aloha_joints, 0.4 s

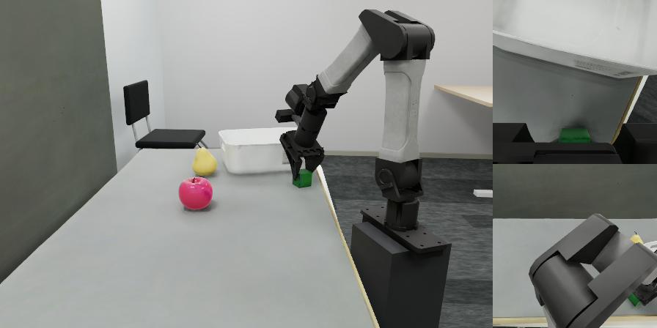R joints -77 94 51 -19 3 6, 327 73 28, 48 6 -88, 12 -99 0, 37. Camera -662 550 393, 91 -29 -29, -31 -95 0
[-1.336, 1.635, 0.888, -0.327, 0.057, 0.098, 0.50]

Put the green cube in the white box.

[-1.330, 1.573, 0.989, -0.489, 0.065, 0.105, 0.38]
